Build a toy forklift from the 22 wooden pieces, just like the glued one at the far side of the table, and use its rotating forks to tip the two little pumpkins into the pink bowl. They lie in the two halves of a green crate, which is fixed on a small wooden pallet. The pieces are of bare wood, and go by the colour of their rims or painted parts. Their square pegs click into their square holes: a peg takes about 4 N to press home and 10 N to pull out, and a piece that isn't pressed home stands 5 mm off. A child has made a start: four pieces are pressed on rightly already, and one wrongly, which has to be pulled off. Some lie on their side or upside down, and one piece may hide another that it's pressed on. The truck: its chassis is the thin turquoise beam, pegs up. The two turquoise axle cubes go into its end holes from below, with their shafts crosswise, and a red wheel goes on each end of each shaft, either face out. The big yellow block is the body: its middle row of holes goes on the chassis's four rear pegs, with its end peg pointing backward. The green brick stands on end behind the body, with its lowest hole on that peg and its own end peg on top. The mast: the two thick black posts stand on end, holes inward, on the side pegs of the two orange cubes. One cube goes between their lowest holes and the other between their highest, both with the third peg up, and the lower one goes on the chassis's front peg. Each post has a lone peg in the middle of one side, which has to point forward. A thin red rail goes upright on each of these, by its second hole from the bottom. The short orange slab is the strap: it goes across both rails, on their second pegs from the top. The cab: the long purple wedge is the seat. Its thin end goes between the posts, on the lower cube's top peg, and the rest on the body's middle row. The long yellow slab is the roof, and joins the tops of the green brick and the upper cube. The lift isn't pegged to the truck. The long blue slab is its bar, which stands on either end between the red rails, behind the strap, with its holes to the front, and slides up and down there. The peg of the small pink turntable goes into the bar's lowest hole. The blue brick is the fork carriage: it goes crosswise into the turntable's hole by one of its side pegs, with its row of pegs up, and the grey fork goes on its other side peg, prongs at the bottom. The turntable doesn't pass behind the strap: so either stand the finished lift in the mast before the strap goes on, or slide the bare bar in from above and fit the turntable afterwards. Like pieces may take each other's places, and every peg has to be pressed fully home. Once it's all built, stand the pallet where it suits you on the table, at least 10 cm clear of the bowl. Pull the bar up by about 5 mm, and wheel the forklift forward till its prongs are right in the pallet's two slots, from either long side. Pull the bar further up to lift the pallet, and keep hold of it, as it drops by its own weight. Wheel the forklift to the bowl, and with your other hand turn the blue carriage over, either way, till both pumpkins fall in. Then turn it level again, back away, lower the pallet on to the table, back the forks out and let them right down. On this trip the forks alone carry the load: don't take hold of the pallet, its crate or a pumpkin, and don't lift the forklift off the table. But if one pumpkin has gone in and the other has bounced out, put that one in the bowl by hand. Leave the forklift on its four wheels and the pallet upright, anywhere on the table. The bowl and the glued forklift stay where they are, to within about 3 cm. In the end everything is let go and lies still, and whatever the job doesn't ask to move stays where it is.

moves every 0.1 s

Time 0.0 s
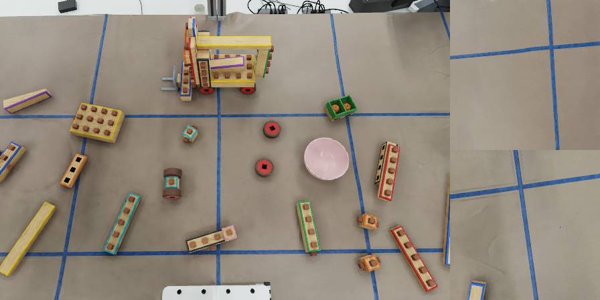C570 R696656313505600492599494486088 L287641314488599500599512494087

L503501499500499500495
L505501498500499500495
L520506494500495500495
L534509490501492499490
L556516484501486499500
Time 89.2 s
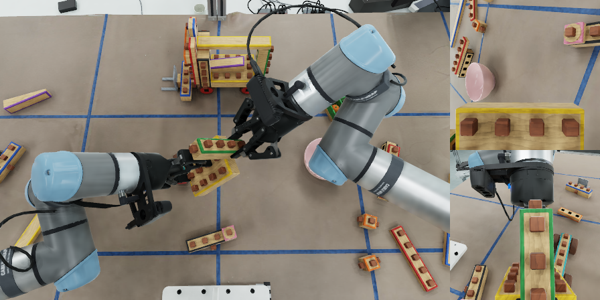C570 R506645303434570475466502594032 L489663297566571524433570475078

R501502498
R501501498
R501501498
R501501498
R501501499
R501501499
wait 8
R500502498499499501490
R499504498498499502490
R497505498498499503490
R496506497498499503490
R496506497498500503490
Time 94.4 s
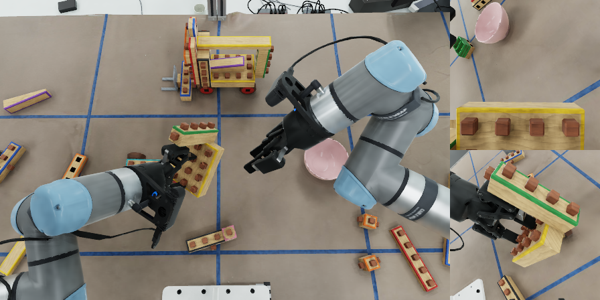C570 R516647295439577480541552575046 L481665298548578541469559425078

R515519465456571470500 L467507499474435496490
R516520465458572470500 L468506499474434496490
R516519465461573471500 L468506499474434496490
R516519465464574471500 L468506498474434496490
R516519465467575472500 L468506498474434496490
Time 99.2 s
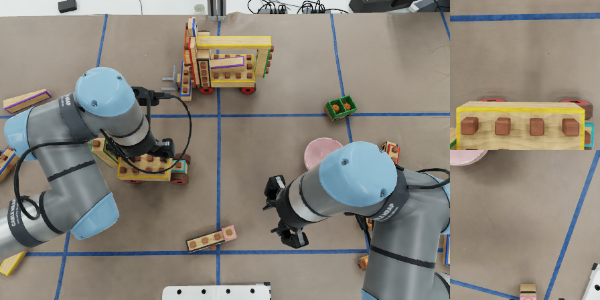C570 R528662269480598494529500404046 L455676307499600499600501499078

L501502499
L501502499
L501503499
L500503500
L500503500
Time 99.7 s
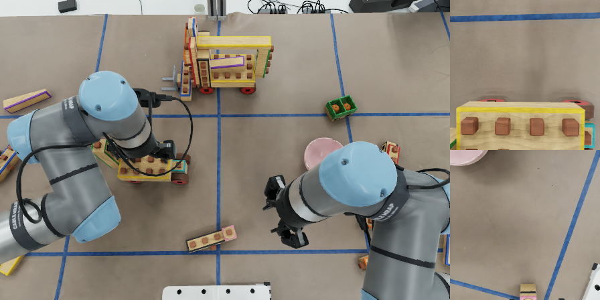C570 R528662269480598494529500404046 L455676307498600500600502499078

L500503501
L500504501
L500504501
L500503501
L500503501
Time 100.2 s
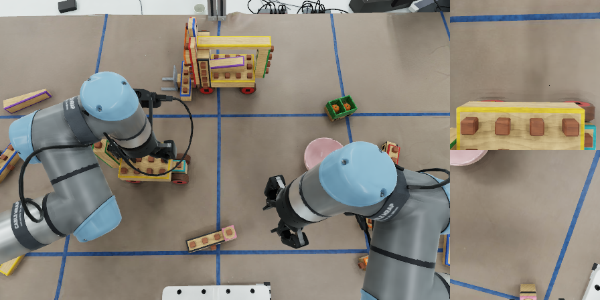C570 R528662269480598494529500404046 L455677307498600500600502498078

L500503501
L500503500
L500503499
L500503499
L500502499
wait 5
L499502500
L499504500
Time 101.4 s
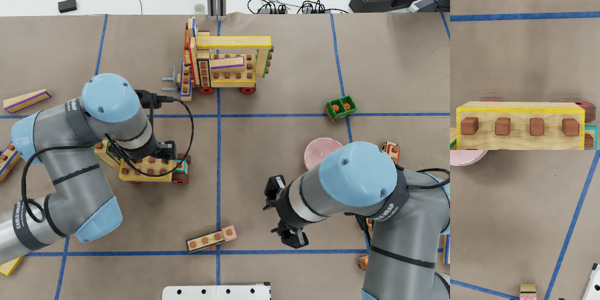C570 R528662269480598494529500404046 L455678307498600500600502498078

L499505500
L499506500
L499507500
L499507500
L499506500
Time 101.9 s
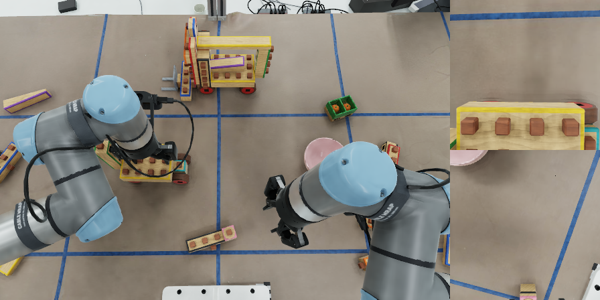C570 R528662269480598494529500404046 L455679307499600500600501498078

L499505500
L500503500
L499503500
L498503500
L498502499
L498502499
L498502499
L498502499
L498502499
L498502499
L498502499
L498502499
L498502499
L498502499
L498502499
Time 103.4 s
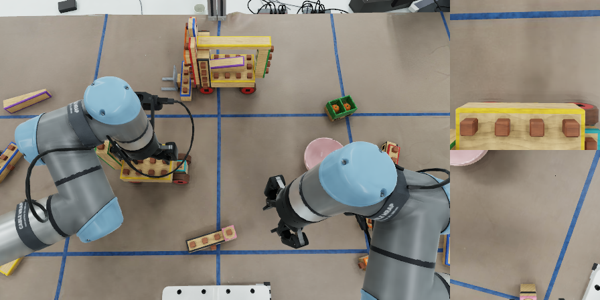C570 R528662269480598494529500404046 L456680307499600500600501498078

L499501500499500501514
L499500500499500501505
L499500500499500501505
L499500500499500501505
L500491500500500501505
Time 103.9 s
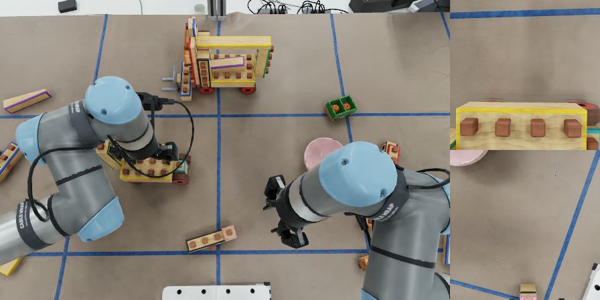C570 R528662269480598494529500404046 L455681307498600500600502498084

L501481501
L505472497499496499500
L508465493499491497500
L517468478496477493500
L525472465493463489500
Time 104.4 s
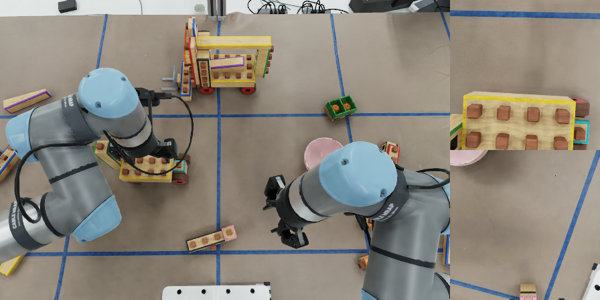C570 R528662269480598494529500404046 L457674305500600498600500506083

L536484448490446485475
L543494435487432482475
L549504425485423479475
L552510421484418478490
L543509435487433481487
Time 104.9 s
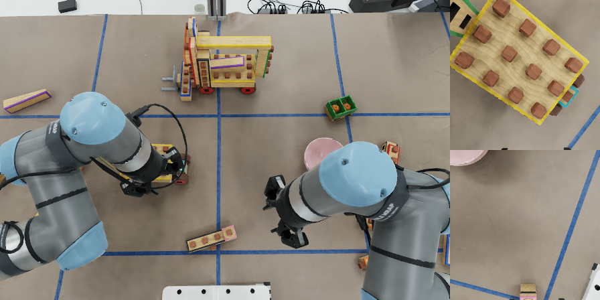C570 R528662269480598494529500404046 L467672291517598494581490558058

L546513430486427480500
L550516425485422478500
L550523425484420477500
L551530424484419477500
L545531433486429479500
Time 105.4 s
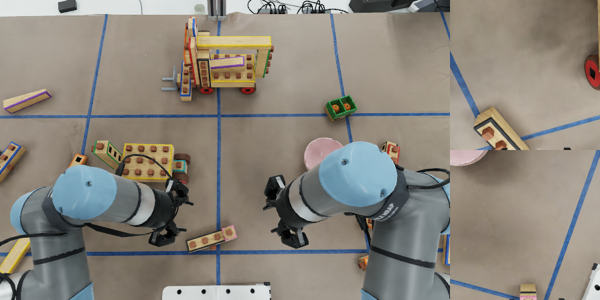C570 R528662269480598494529500404046 L481678270539592503517490598058

L538531443488439482500
L526525458491456486500
L516516473494472491500
L508509486497485495500
L504504493498493497500
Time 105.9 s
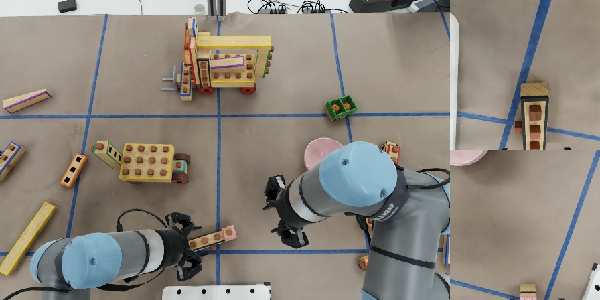C570 R528662269480598494529500404046 L489684258547587514473499596058

L502502497499497499500
hold
hold
hold
hold
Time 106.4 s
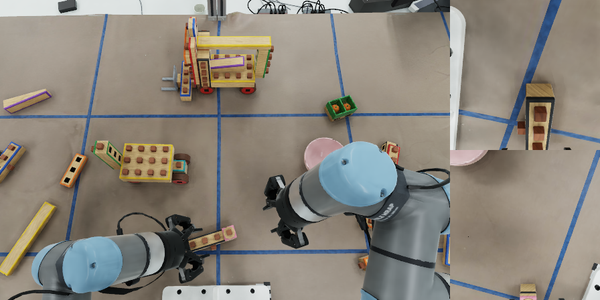C570 R528662269480598494529500404046 L489685257547587515471500596058

hold
L504505502
L508511503
L513523505
L518532506
L515535505
L512536504
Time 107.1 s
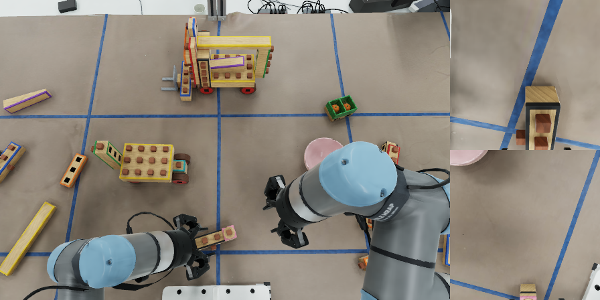C570 R528662269480598494529500404046 L493692259547587515471500596058

L507527503
L504519502
L502511501
L502505500
L501502500
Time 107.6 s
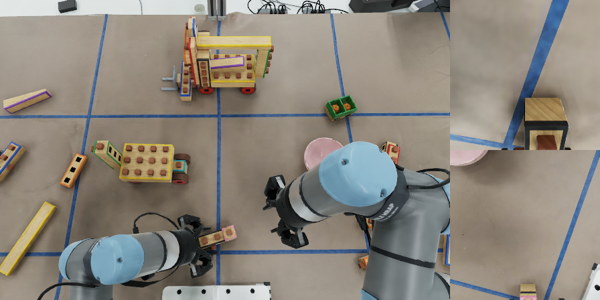C570 R528662269480598494529500404046 L494698259547587515471500596058

hold
hold
hold
hold
R495503499 L500499500500500500460
R491506498 L500500500500500500460
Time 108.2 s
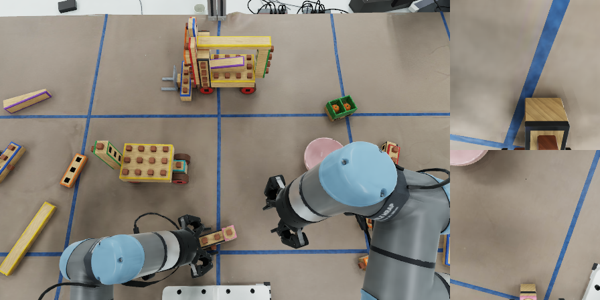C570 R528662269480598494529500404046 L494698259547587514471500596058

R472518494 L500500500500500500460
R455530490
R441540487 L500500500500500500460
R432546485 L500500500500500500460
R442539487 L500500500500500500460
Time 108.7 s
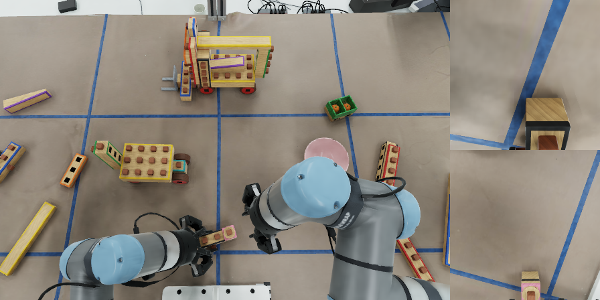C570 R515670266480598494529500404046 L494698259547587514471500596043

R454530490 L500500500500500500460
R471519493
R483511496
R491506498
R496504499
